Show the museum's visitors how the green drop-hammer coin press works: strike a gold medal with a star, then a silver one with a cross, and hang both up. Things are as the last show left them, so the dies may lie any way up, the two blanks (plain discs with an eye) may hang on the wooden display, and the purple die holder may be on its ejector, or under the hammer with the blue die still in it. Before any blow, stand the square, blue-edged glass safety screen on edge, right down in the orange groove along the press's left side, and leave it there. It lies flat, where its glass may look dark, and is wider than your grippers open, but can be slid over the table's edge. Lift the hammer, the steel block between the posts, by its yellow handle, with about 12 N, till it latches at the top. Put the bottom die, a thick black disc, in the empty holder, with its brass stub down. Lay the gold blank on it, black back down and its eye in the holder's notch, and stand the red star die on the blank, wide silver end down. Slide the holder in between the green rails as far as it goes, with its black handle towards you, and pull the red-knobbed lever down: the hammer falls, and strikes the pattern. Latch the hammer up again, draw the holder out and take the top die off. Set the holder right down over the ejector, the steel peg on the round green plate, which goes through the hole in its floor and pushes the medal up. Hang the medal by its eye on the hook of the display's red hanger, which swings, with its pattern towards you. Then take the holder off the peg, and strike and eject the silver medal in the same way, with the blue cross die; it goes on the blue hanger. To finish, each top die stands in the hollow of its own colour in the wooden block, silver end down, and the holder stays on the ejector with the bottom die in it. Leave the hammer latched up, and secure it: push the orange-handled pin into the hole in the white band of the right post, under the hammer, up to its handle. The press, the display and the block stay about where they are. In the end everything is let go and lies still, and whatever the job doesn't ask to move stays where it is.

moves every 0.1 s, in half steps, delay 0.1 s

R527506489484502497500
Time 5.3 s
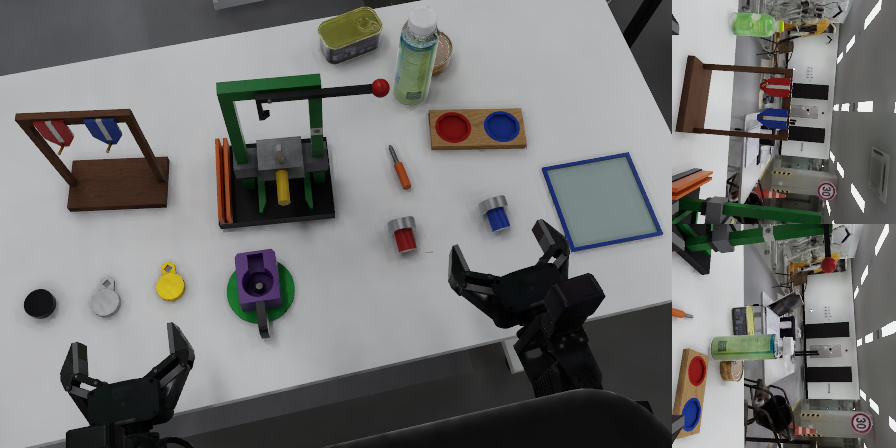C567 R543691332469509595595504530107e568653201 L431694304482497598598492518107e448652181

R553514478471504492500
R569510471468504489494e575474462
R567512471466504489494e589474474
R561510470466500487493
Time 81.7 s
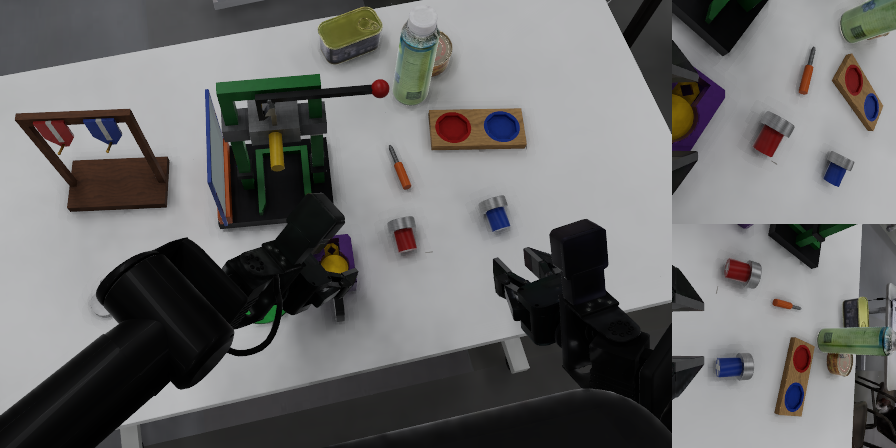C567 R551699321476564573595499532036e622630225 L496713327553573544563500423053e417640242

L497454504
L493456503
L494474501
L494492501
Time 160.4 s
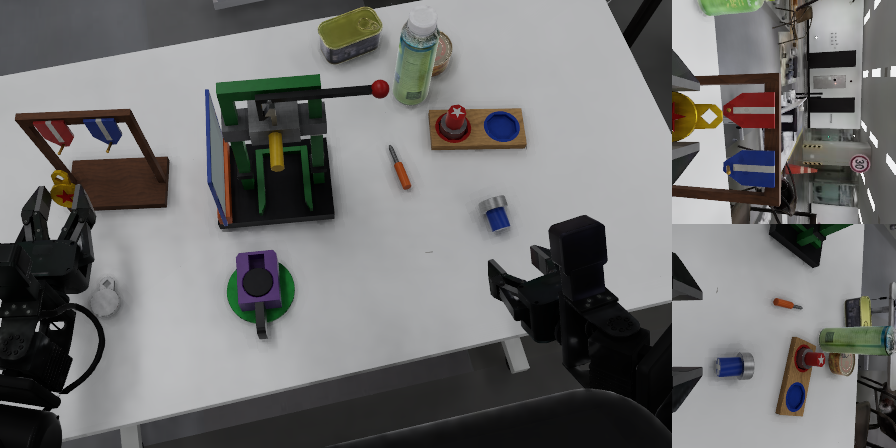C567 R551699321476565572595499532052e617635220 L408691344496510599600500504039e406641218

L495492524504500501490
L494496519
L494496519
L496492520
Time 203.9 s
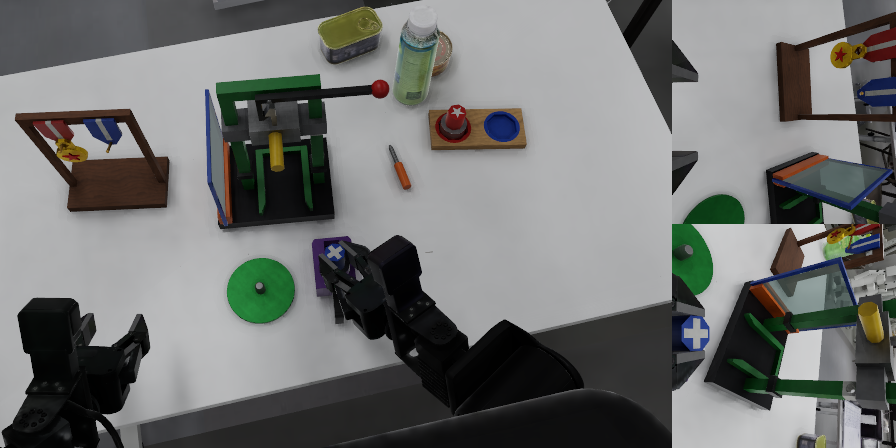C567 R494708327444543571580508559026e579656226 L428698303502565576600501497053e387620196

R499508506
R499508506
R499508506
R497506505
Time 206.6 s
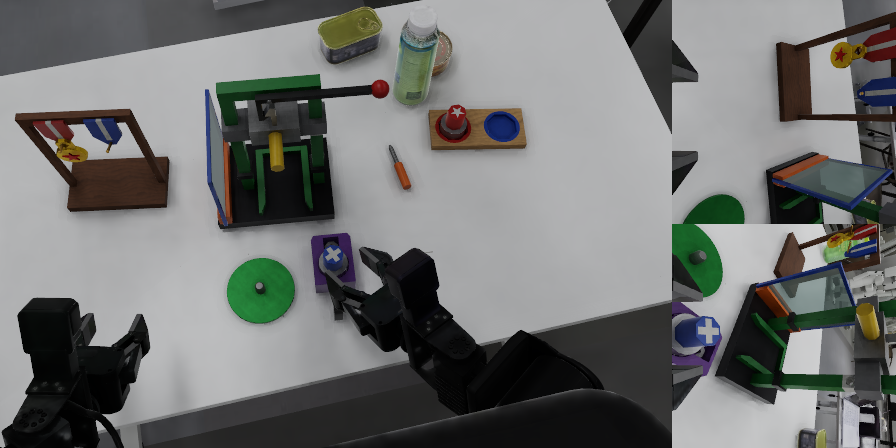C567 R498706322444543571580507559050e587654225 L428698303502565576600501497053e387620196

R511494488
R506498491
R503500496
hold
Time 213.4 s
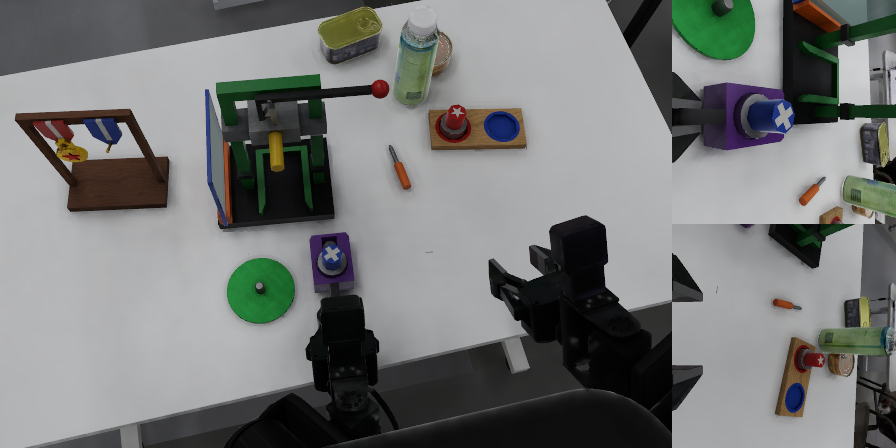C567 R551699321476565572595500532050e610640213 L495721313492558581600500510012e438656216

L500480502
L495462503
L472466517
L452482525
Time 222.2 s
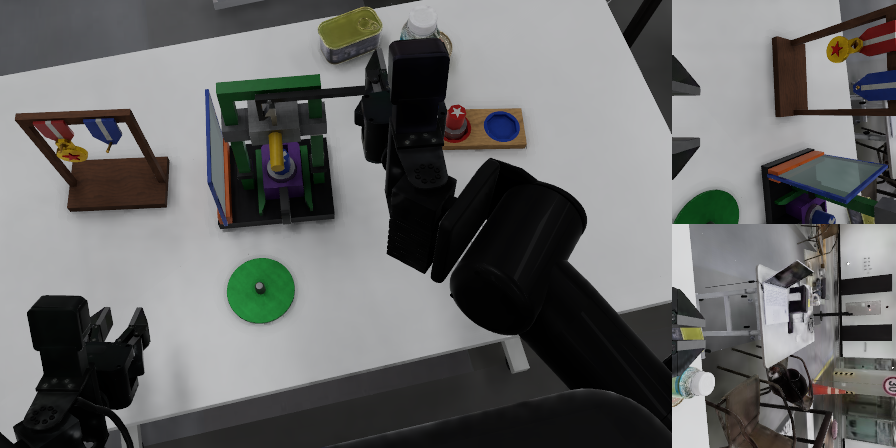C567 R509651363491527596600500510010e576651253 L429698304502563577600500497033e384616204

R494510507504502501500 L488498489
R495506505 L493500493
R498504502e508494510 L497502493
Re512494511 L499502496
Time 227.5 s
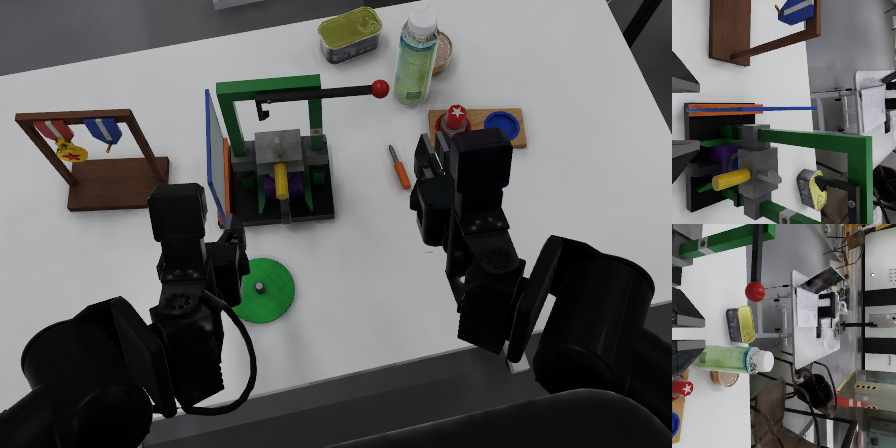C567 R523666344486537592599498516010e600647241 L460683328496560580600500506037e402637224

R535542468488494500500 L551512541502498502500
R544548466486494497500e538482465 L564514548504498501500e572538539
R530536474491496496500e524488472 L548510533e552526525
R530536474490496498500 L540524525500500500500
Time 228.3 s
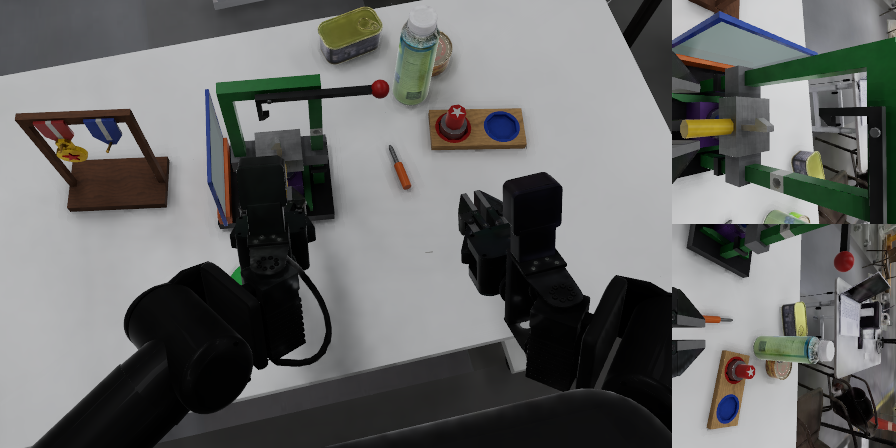C567 R537681333480551584597498525010e613639232 L476693341493558581600501508037e421646234

R537546469488494498500 L505498505
R544550466487494495500 L504498503
R532536474491498496500 L504498503
R526528481492498498500
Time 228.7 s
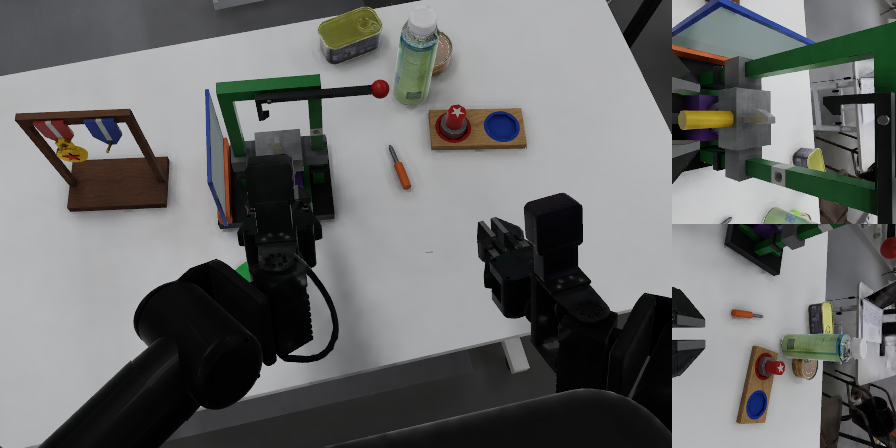C567 R543689327477557579596499529010e618634229 L477694342493558581600501508037e423647235

R522528480492496498500
R526528483493498496500
R519522486
R515518489496498499500
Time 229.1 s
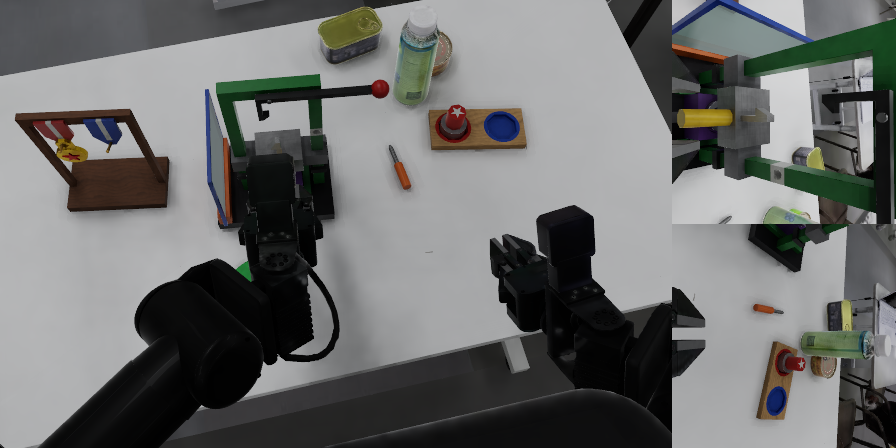C567 R547694324476561576595499531010e621631228 L477694342493558581600501508037e423647236

R512514490
R514512493496500499500
R512512492
R512512492496498499500
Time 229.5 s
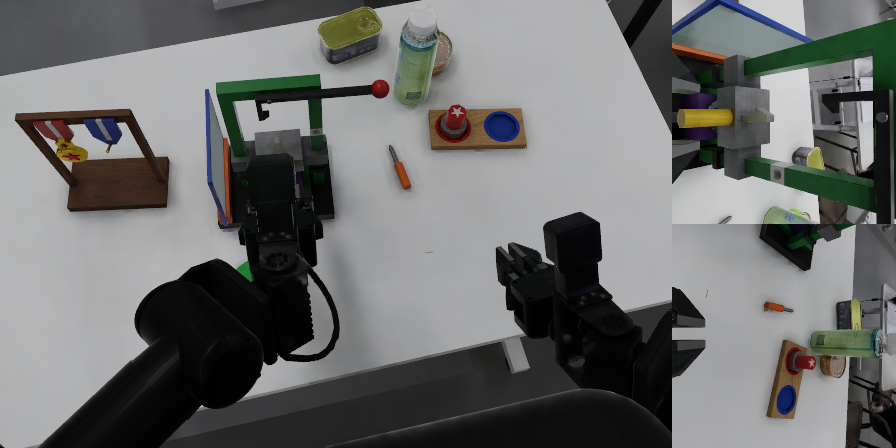C567 R549697322476563574595499532010e622630228 L477694342493558581600501508037e423647236

R510512492
R509508496
R505504497
hold
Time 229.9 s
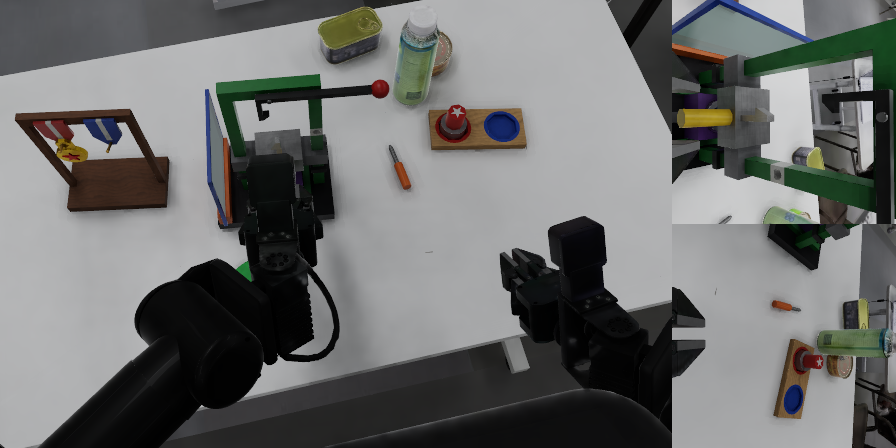C567 R551699321475564573594500533010e623629227 L477694342493558581600501508037e423647236

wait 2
L500508512
L499516522
L497516522
L498512518
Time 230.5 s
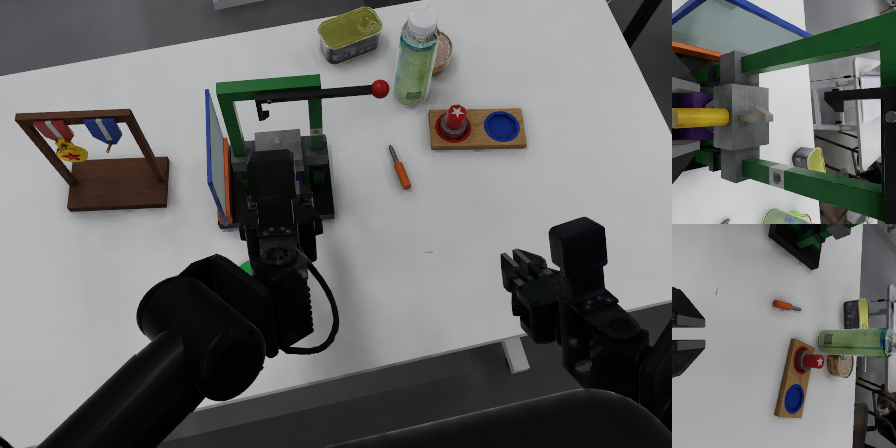C567 R551699321475564573594500533010e623629227 L477696345493558581600501508037e425647237

L499508514
L500506512
L500508512
L500508512
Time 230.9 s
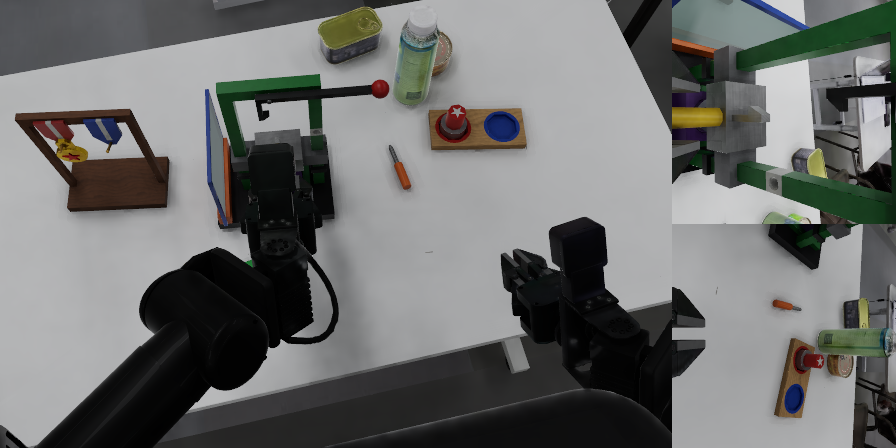C567 R551699321475564573595500533010e623629227 L477698348493558581600501508037e426647239

L500506510
L500504508500498500493
L499502504500498500493
L500500500500500500464
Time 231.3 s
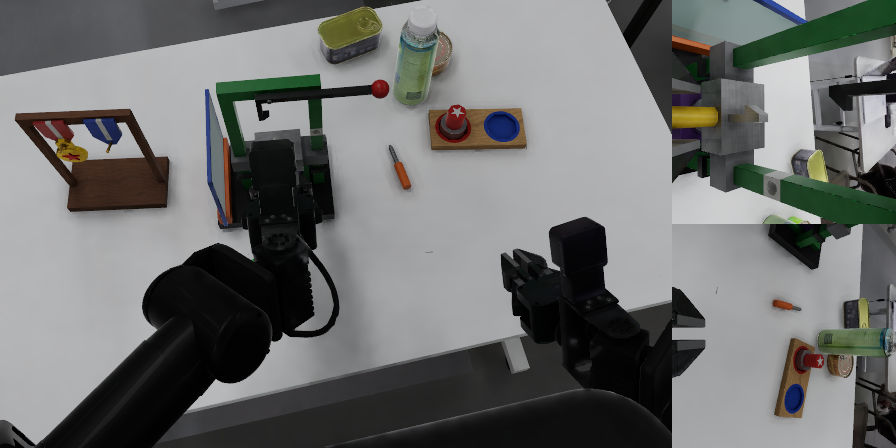C567 R551699321475564573595500533010e623629227 L477699350493558581600501508034e428647240

L498498500500500500468
L498498500500500500481
L500500500500500500485
L498500500500500500485
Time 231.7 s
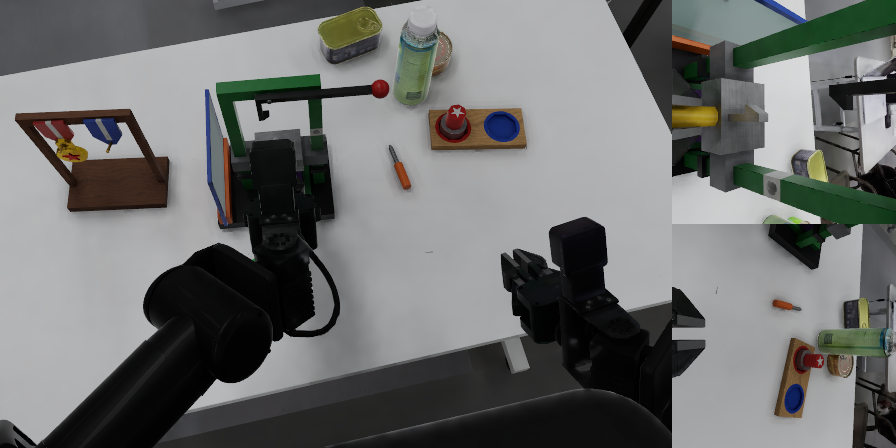C567 R551699321475564573595500533010e623629227 L477699350493558581600501509016e427646240

L498500500500500500485
L500472500
L500444502
L499428504
L499428504
L499428504
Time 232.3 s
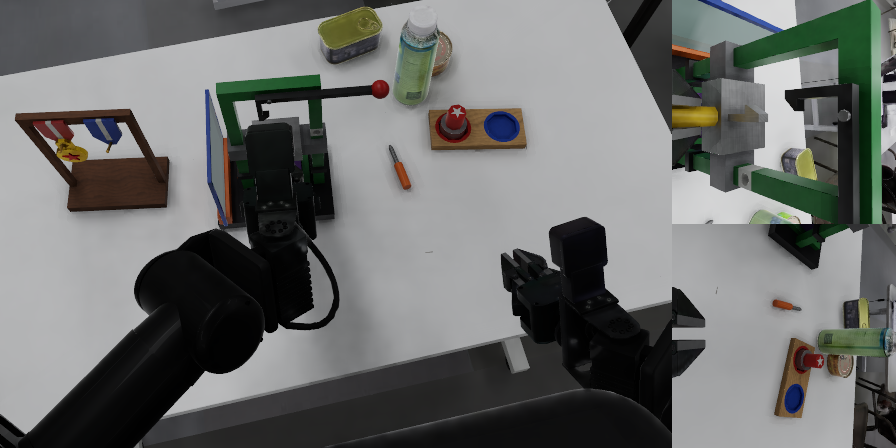C567 R551699321475564573595500533010e623629227 L477690350493558581600500509016e425645241

L499430504
L499442504
L499454504
L499470504
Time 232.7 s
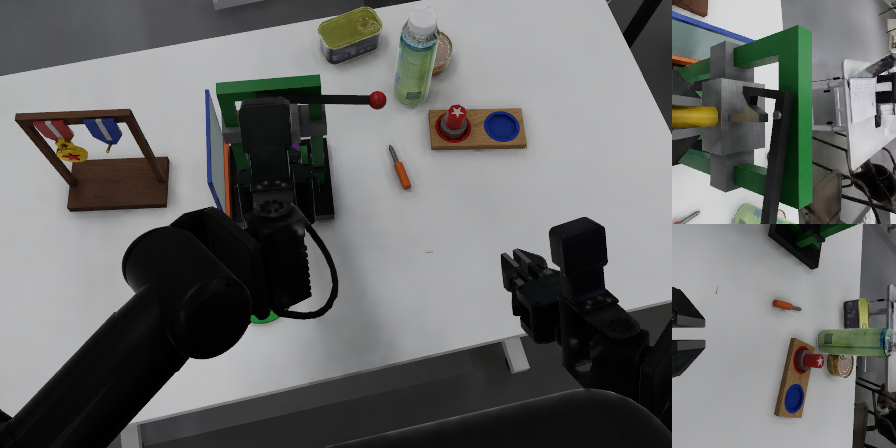C567 R551699321475564573595500533010e623629227 L477679350493559581600500509016e423643243

L499482504
L499490504
L499490504
L499490504
L497490504
L497490504
L499488504
L499494504
L497500504
L498506502
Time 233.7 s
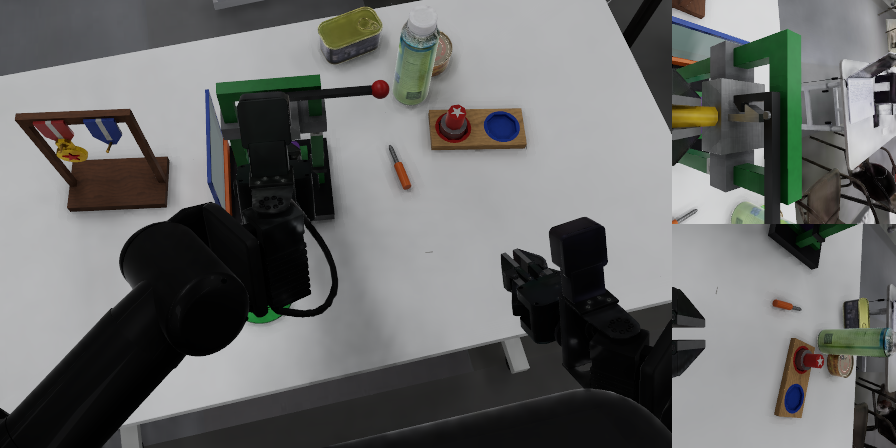C567 R551699321475564573595500533010e623629227 L477678350493559581600501508016e423643243

L498508502
L498502502502498500524
L498498502502498500524
L500500500502500500520
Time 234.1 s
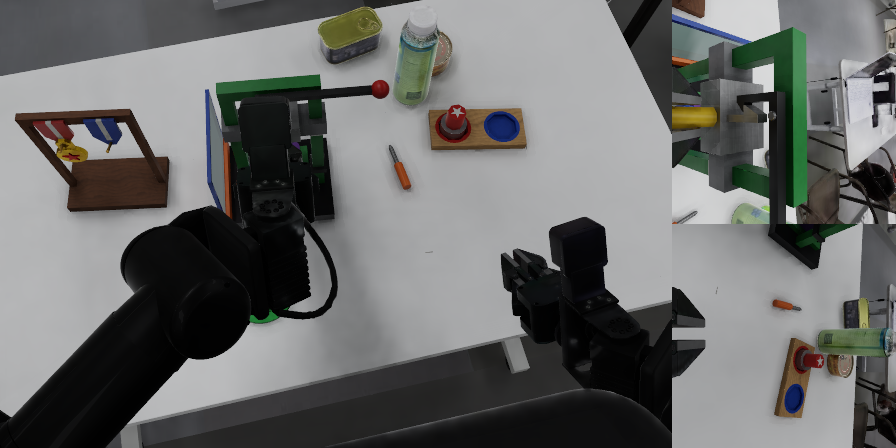C567 R551699321475564573595500533010e623629227 L477679350493558581600501509026e423643243

L500500500500500500506
hold
hold
hold
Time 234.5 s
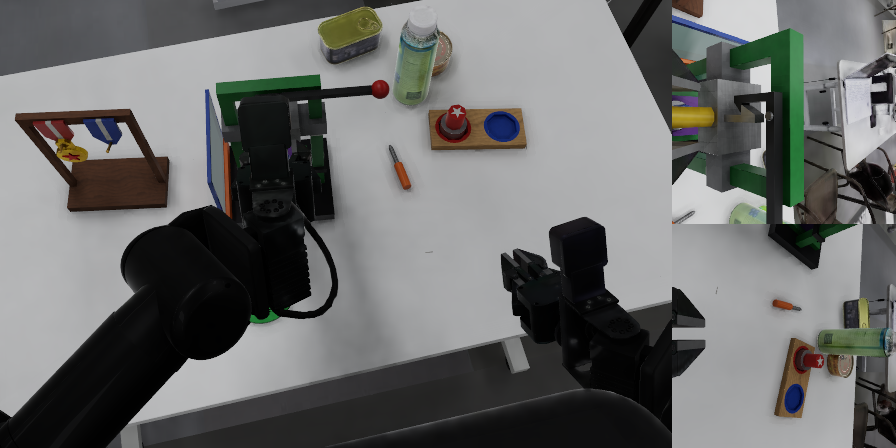C567 R551699321475564573595500533010e623629227 L477678350493557582600501509039e422643242

hold
L501488478
L503472456
L507480436
L509494428
L507506448
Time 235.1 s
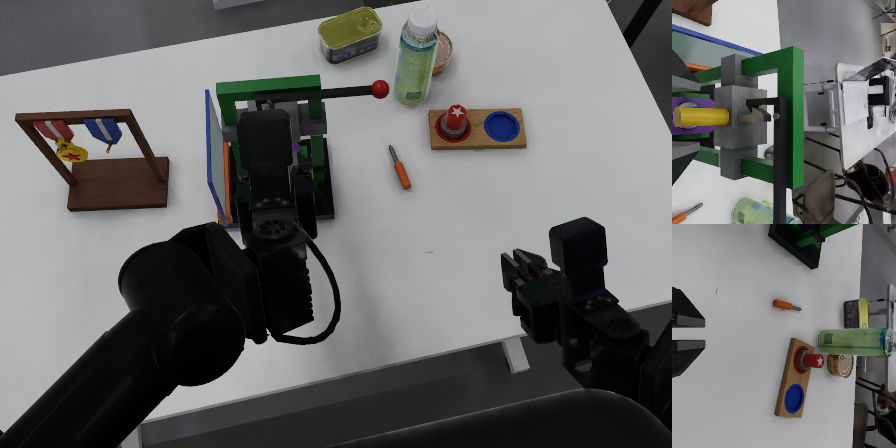C567 R551699321475564573595500533010e623629227 L478674341492557582600501509039e420644238

L506532462
L503556468
L506566462
L503572476
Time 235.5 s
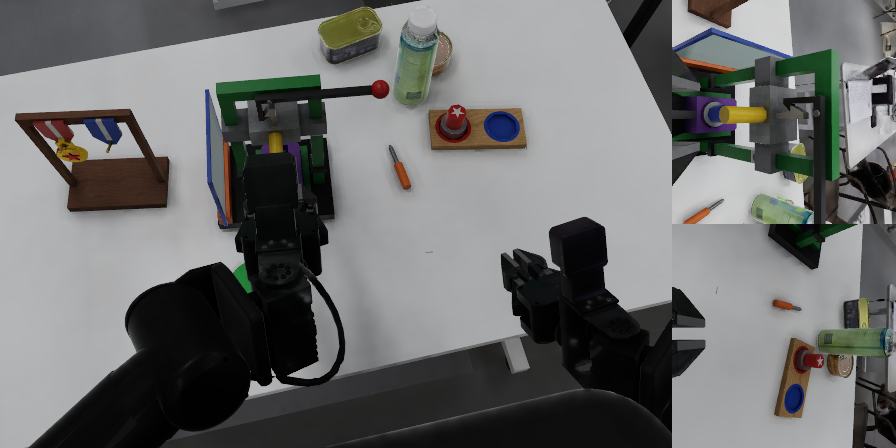C567 R551699321475564573595500533010e623629227 L479680334492557582600501509039e419646232

L500574490
L502576492
L504574501
L502572509
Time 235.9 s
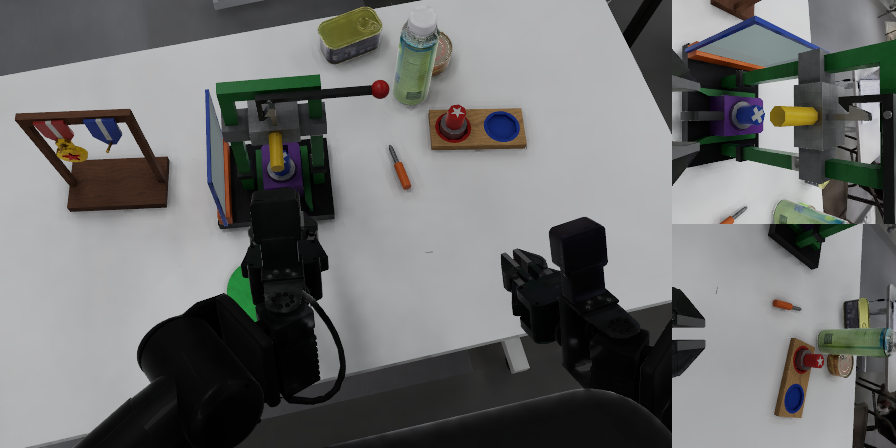C567 R551699321475564573595500533010e623629227 L479694332492557582600501509039e421648229

L500564512e530514494
L501540506e522510494
L500528512
L497522524
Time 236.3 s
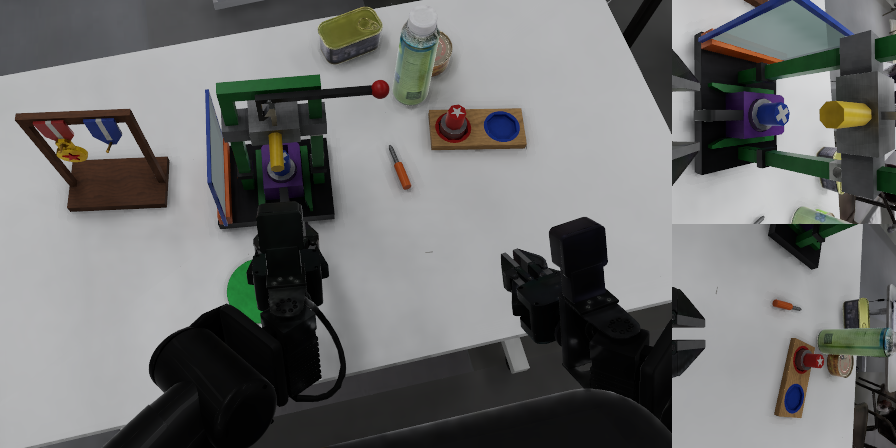C567 R551699321475564573595500533010e623629227 L479705334492558581600501509039e426650228

L497518526
L499510524
L500508520
L499506516
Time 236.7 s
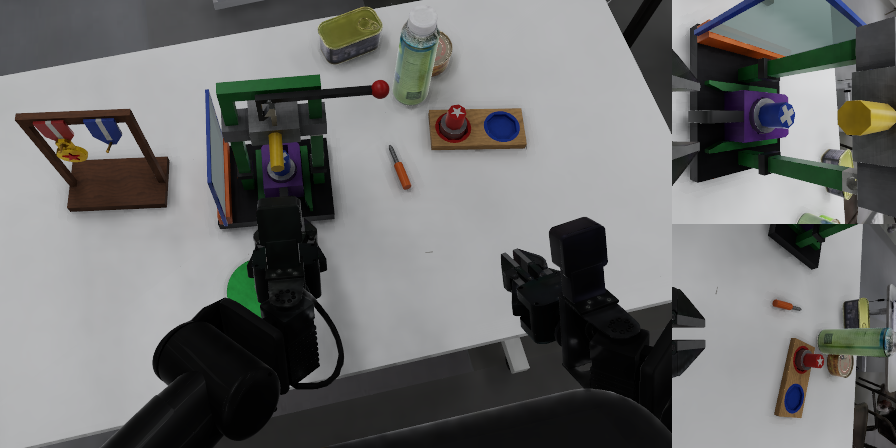C567 R551699321475564573595500533010e623629227 L478709338492558581600501509039e428651231

L499506514
L499506516
L501504516
L499502514
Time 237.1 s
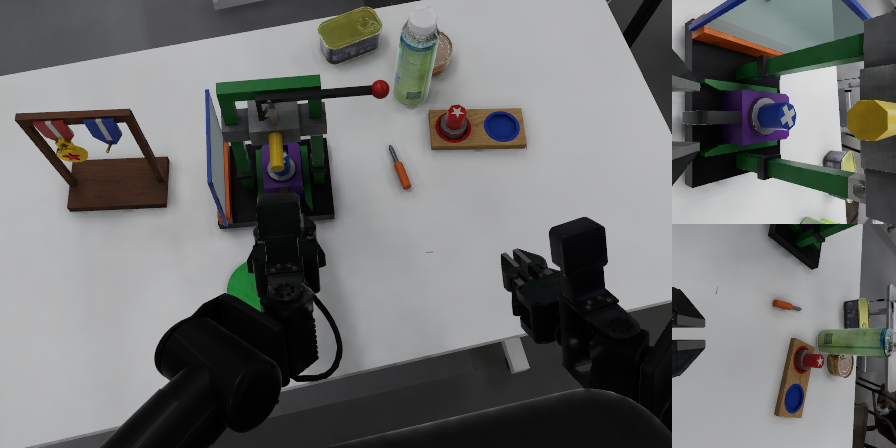C567 R551699321475564573595500533010e623629227 L478711340492558581600501509039e430651232

L500498508
L501496506
L501496504
L501496504
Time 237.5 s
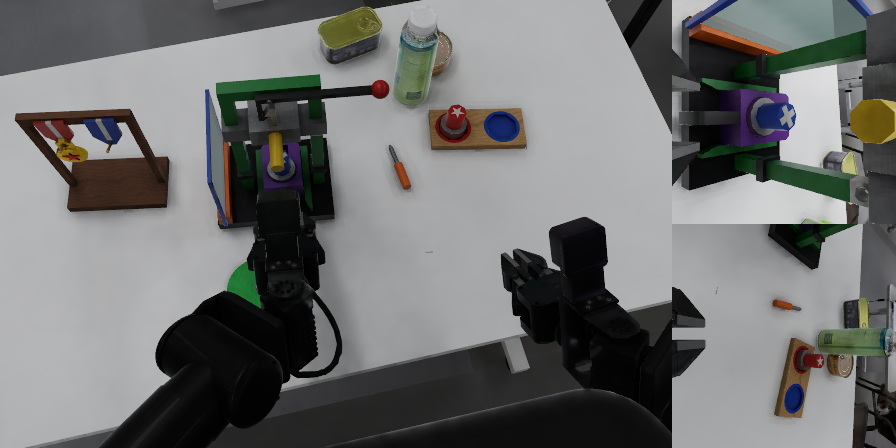C567 R551699321475564573595500533010e623629227 L477712341492558581600501509039e430650233

L501496504
L501496504
L502496502
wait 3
L500506512
L500512520
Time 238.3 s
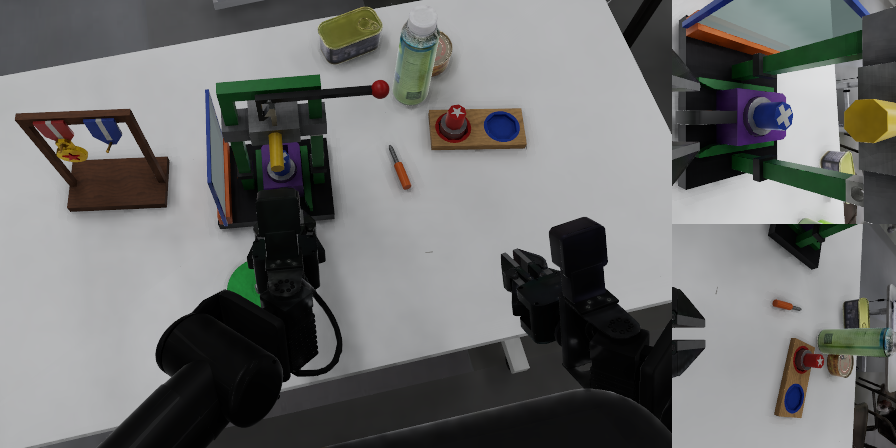C567 R551699321475564573595500533010e623629227 L478712342493558581600501509039e431650233

L498512520
L499510516
L498508512
L500508512
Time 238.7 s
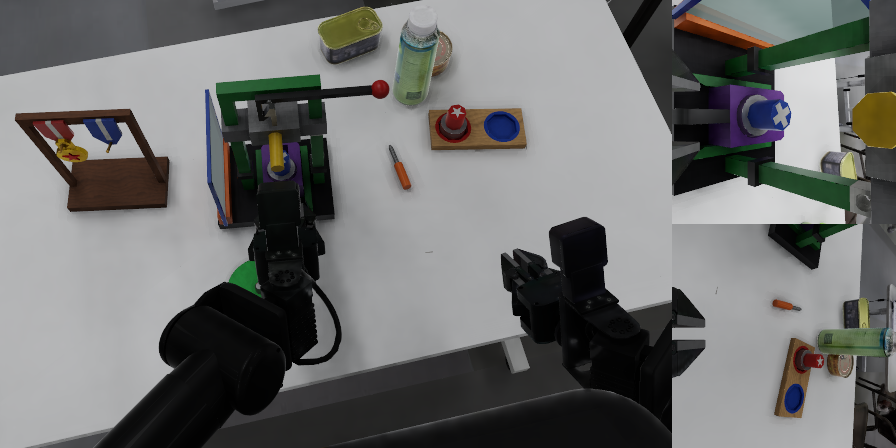C567 R551699321475564573595500533010e623629227 L477714345493558581600501509039e433650236

L500508512
L498508512
L498504508500500498486e497494514
L499502506500500498486e493492513
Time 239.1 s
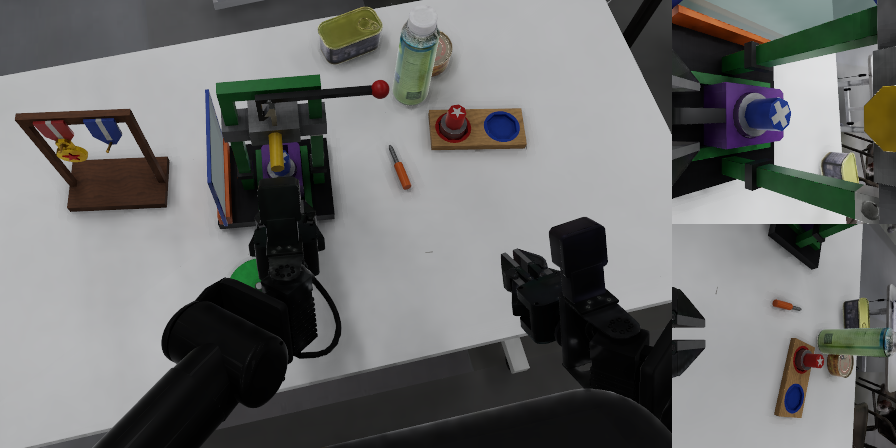C567 R551699321475564573595500533010e623629227 L478715347493558581600500509037e435650237

L496500501500500502465
L494500499500498502472
L496502497500500502485
L498502498500500500489
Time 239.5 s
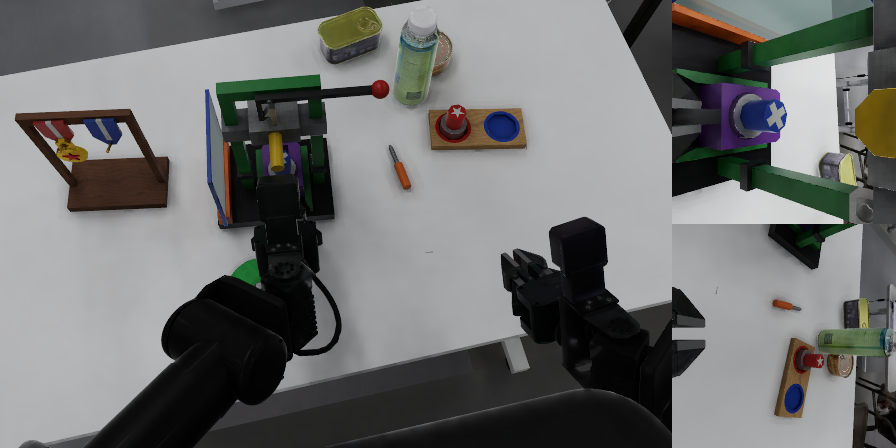C567 R551699321475564573595500533010e623629228 L477715348493557582600500509012e434649239

L498502498500500500489
L498502498500500500489
hold
R469496504498490498507 L500500490
R440494506496480497507 L502498480
R424484513498478500505 L503498478
R423484515498478500510 L503498474
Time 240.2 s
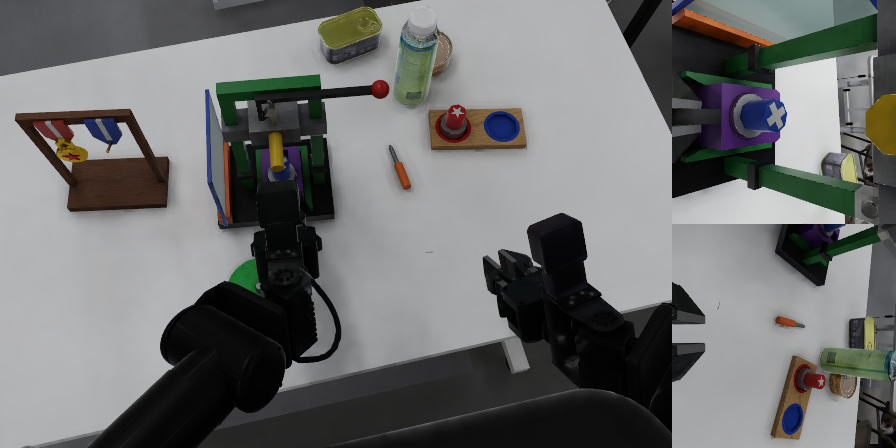C567 R544699321471567569591499541016e621631231 L477715346493557582600500509012e433649237

R421484514496476499509 L505498468
R425484515498478498506 L505498464
R425484515498478498511 L505498464
R422486512496478499510 L505498464
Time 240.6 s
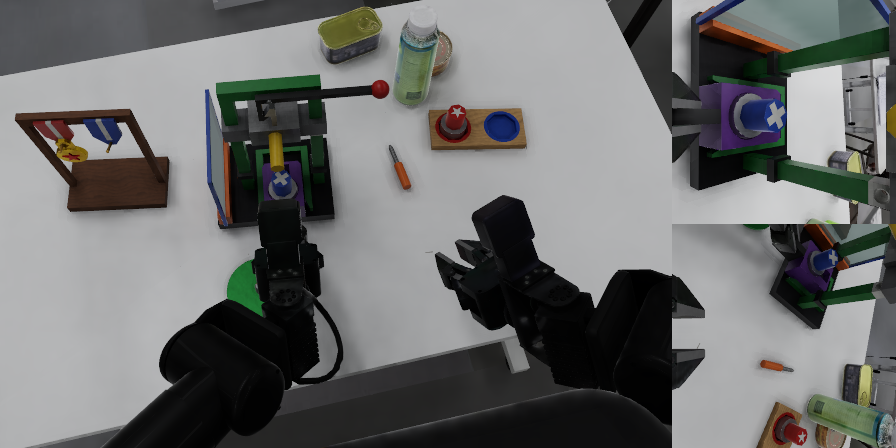C567 R530697323461569561584498555026e615635239 L478715339493558581600500509012e430650233

R425484515498478500507 L505498466
R425486515498478498510 L504498460
R425486515498478498509 L505496454
R425484515498478500506 L506496452
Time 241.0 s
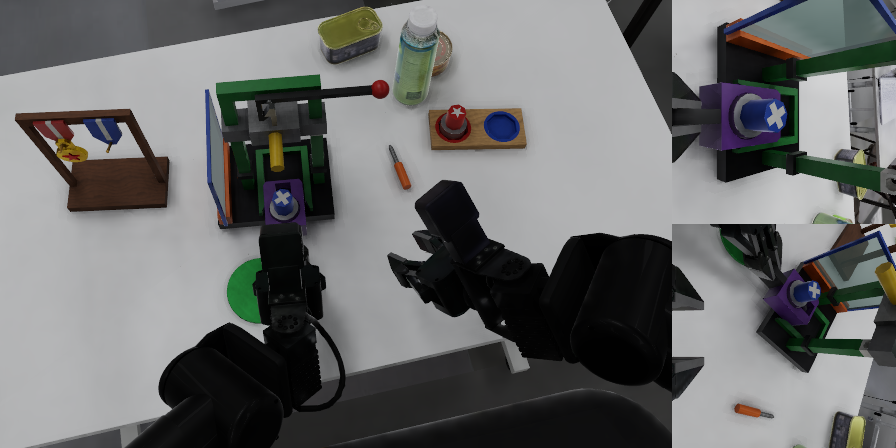C567 R516696324454572552574499568039e608639249 L479715331493558581600500509012e427651228

R430486514498478498511 L505496454500506500490
R436488511498480498510 L503498458500510500490
R443488511498484498506 L499498463502510500490
R455490509498486498500 L500498471502508500490
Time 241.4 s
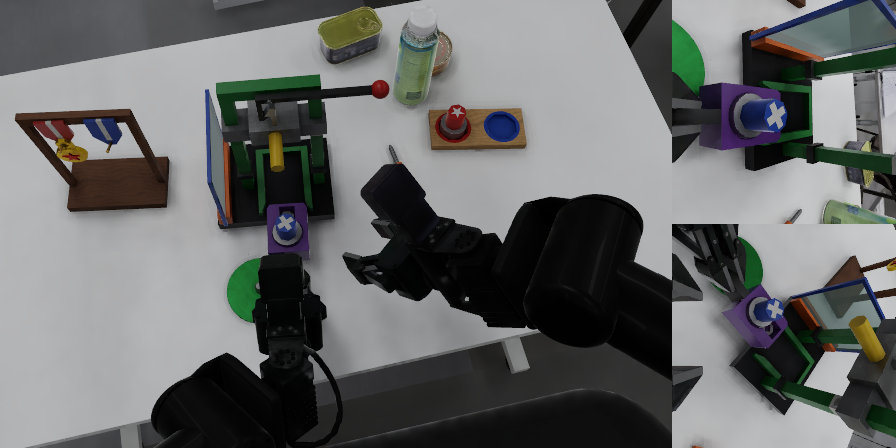C567 R503695326448574543563500578051e600640258 L479715322496558582600500505012e423651222

R468490508500490500500 L502496482
R487494505e487506505 L501494484500508498490
R494498501e493506496 L502494482500512498490
R496500499 L497498483502512500490
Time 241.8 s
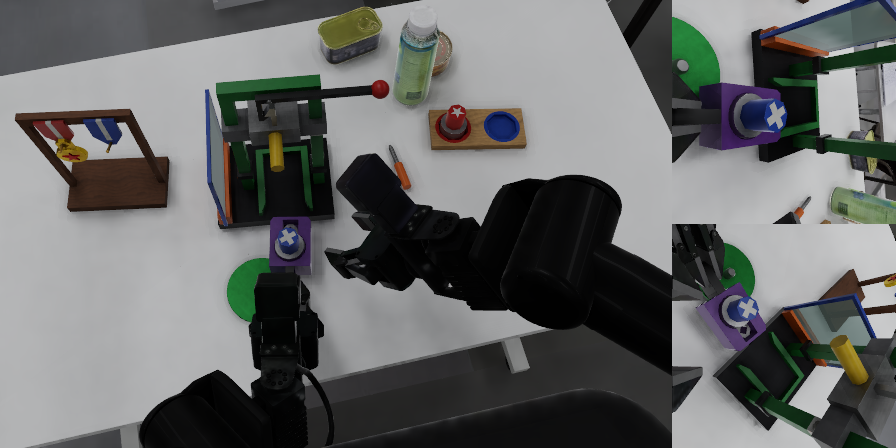C567 R498694327447575540559499581051e596640262 L479715318501558582600500499012e419649220

R496498499 L499498485502510500490
R496498499 L501496486500510500490
R496498499 L500494488502510498490
L500496488502510500490
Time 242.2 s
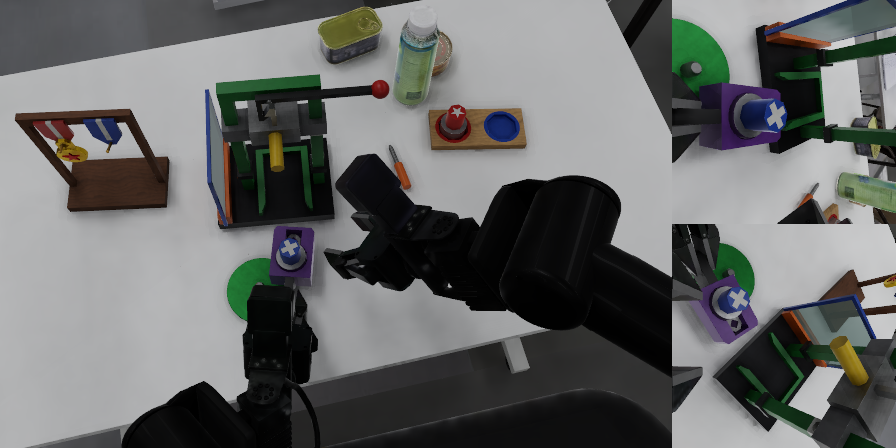C567 R498693327446575540559499581051e595640262 L479715314507558581600500491012e415648218

L500498492
L502496498
L502496500
L504494503
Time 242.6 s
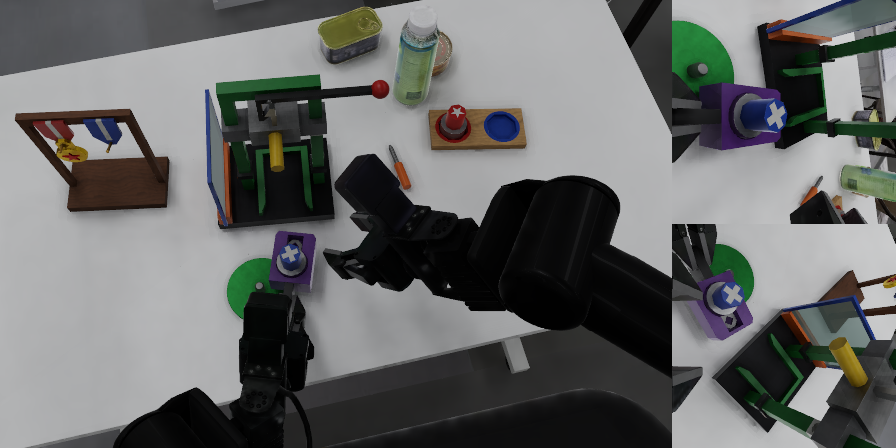C567 R498693327446574539559500581051e595640262 L479715313510558581599500488012e413647217

L504494503
L502496502
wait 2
R469506500500488500500
R445510499500480500500
R441510500500478500500
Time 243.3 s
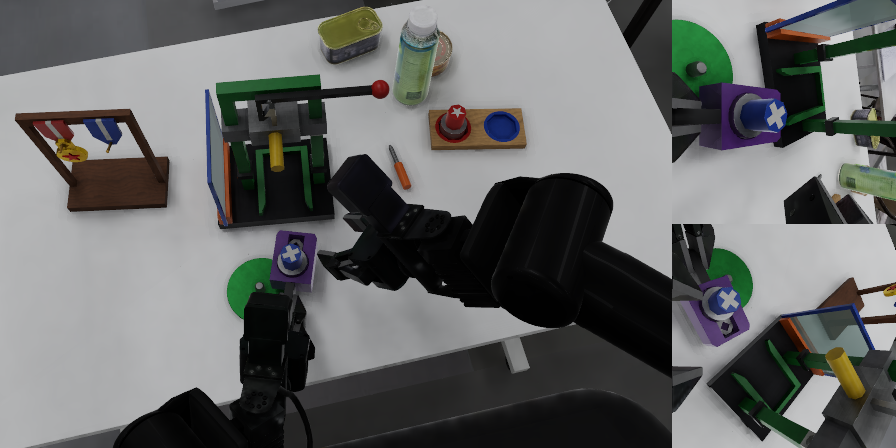C567 R494694326444574536554500584051e593640263 L479715313510557581599500488012e413647217

R467506503500488500500
R474506505500490498500
R471508500500488500500
R469506500502490500500
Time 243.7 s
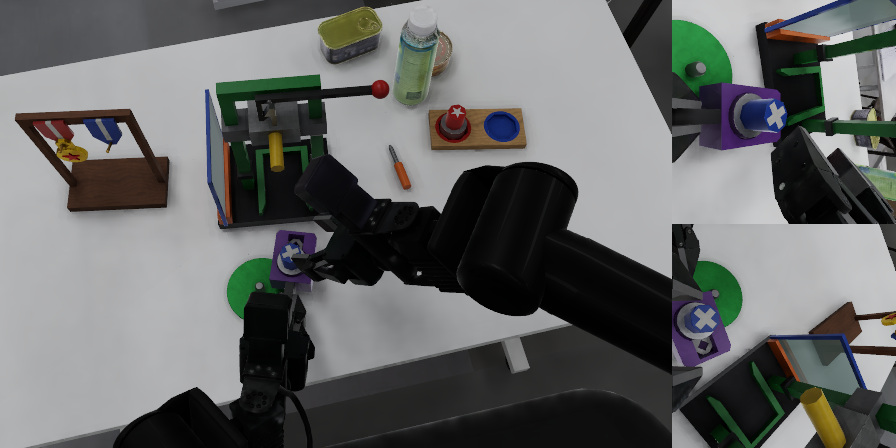C567 R486696326441575530545500589051e588639268 L479715313510557581599500488012e413647217

R477506501500492498500
R482504500500492500500
R485502503500494500500
R487506501500494500500
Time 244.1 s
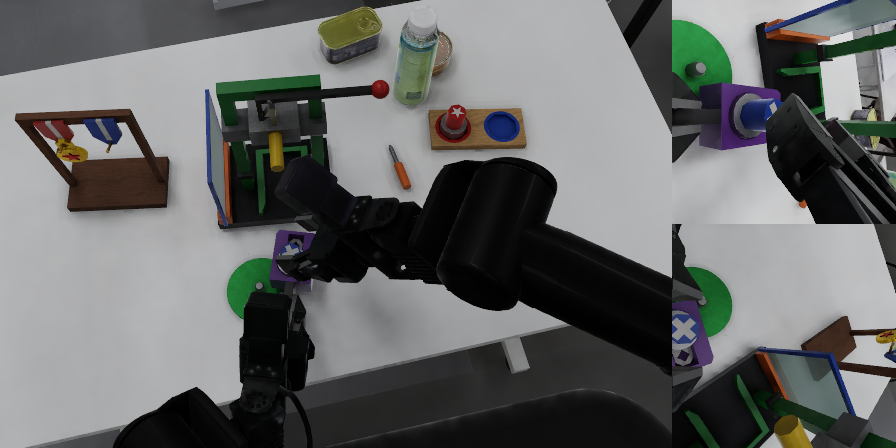C567 R481696327439574527540500592051e585639271 L479715313510557581599500488012e413647217

R485504501
R488506500500496498500
R490504500
R496502501
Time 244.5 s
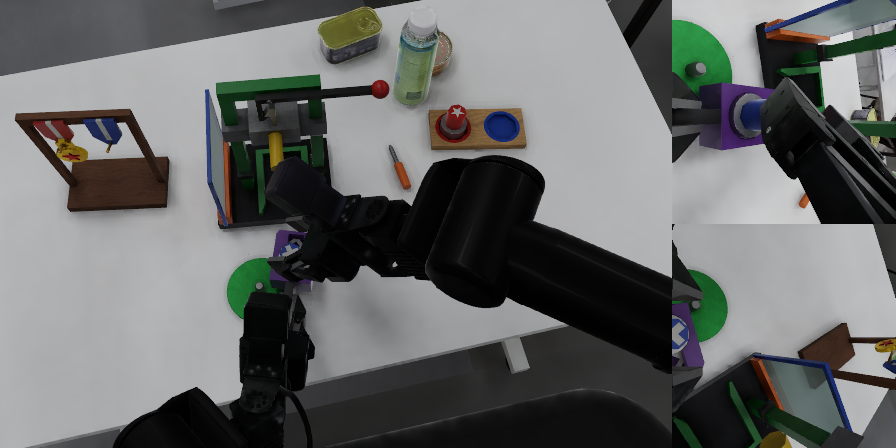C567 R478697326438574525537500593051e583638272 L479715313510557581599500488012e413647217

hold
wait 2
R502516500
R500526500
R501530496
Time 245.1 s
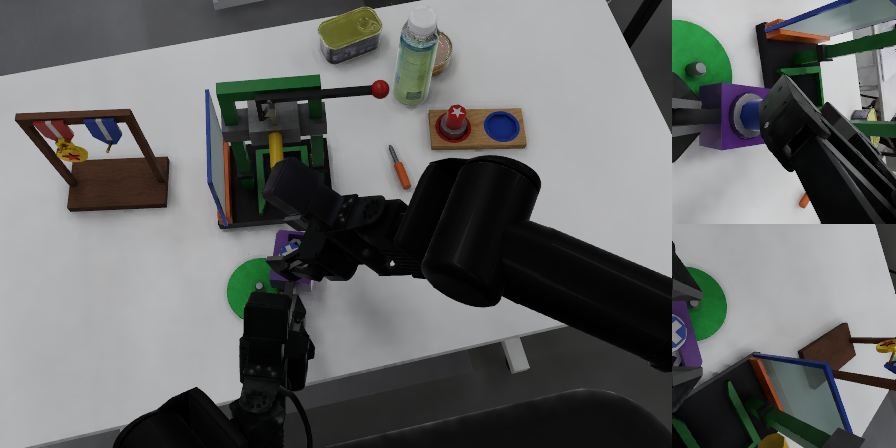C567 R478698327438574525537499593051e582638273 L479715313510557581599500488012e413647217

R501526494
R501520496
R498518498
R498518498
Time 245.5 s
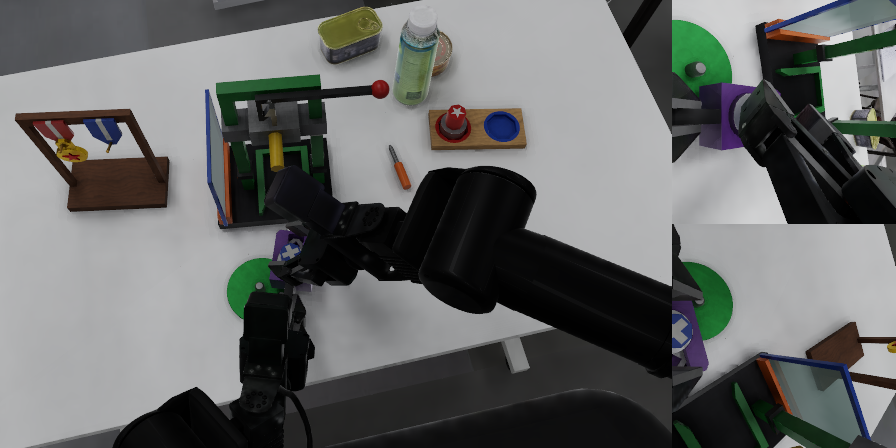C567 R478703327438575525537499593051e582639272 L479715313510557581599500488012e413647217

R501518496
R501516496
R499510496498498502490
R499506496500498502490
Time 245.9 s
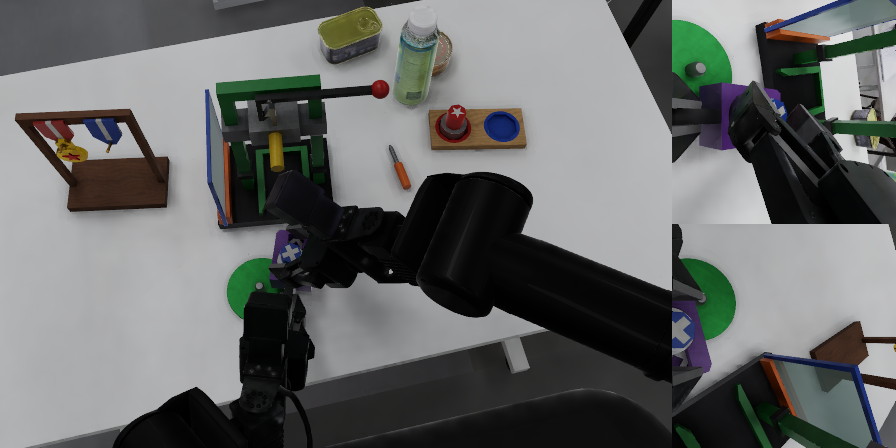C567 R478705327438575525536500593050e581640272 L479715313510557581599500488012e413647217

R500502498500500500460
R502502498500500500460
R502500498500500500469
R500500498500500500475
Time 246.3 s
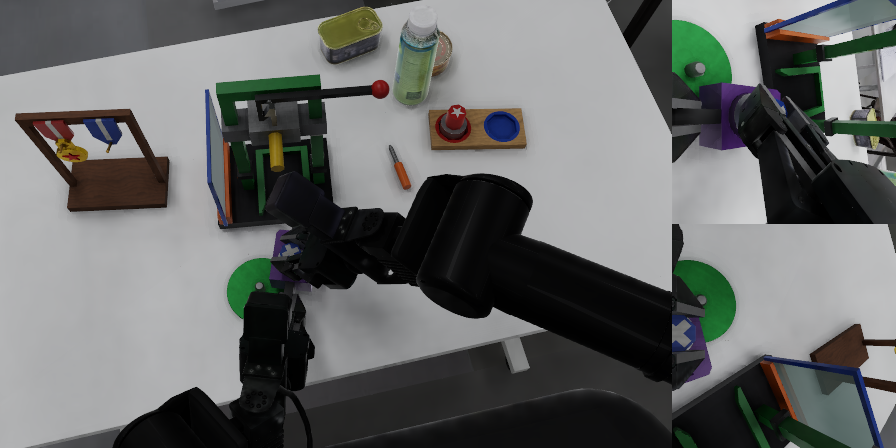C567 R478706327438574524536500593026e581640272 L479715313510557581599500488012e413647217

R500500498500500500475
R500500498500500500475
R502490498
R502482500
R498466500
R498454502
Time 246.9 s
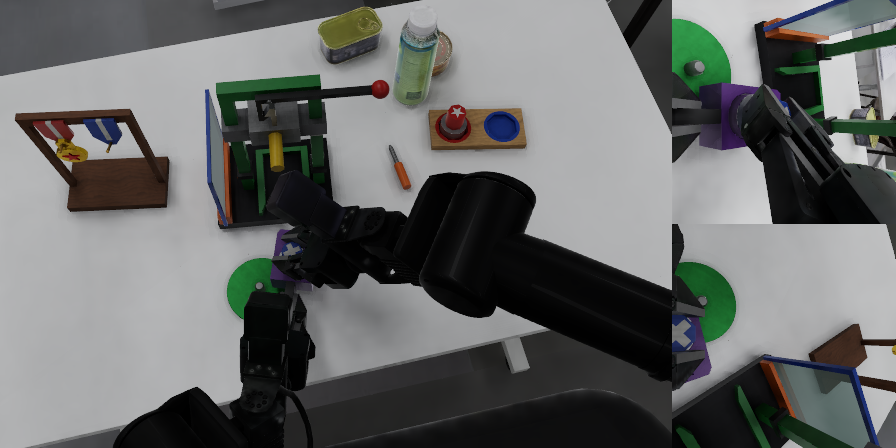C567 R479704326438575524536500593026e582639271 L479715313510557581599500488012e413647217

R525464517500510500490
R554480536502520500490
R559494531500520500490
R558502526500520500490
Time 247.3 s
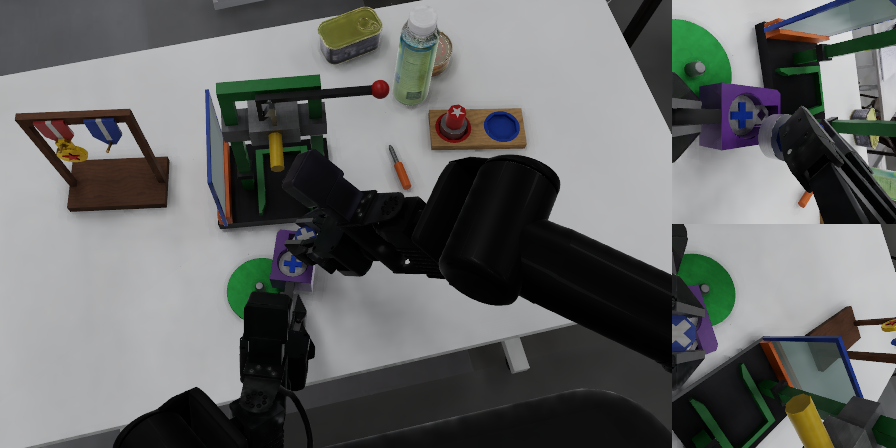C567 R485698330440575529544500590026e586638271 L479715313510557581599500488012e413647217

R559506531500520500490
R567510532500522500490
R541506521500514500490
R541506519500514502490
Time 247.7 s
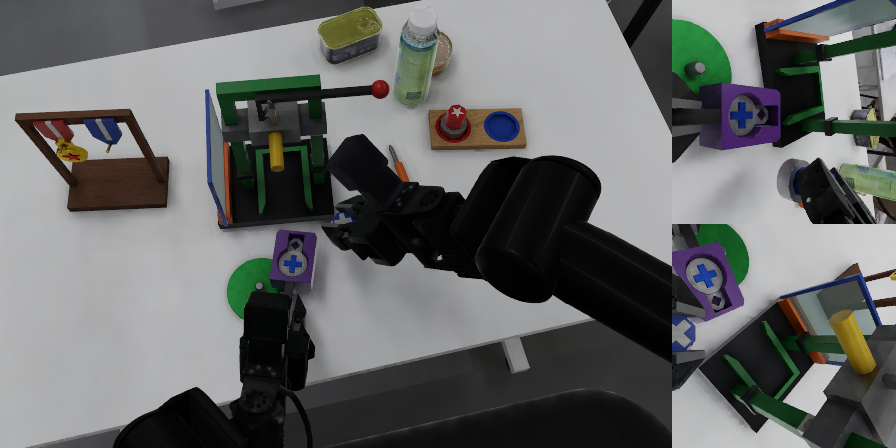C567 R496699336445575537555499583026e592639267 L479715313510557581599500488012e413647217

R554506527500520502490
R571512533500524500490
R541508519500514500490
R543508521498514500490e505508485
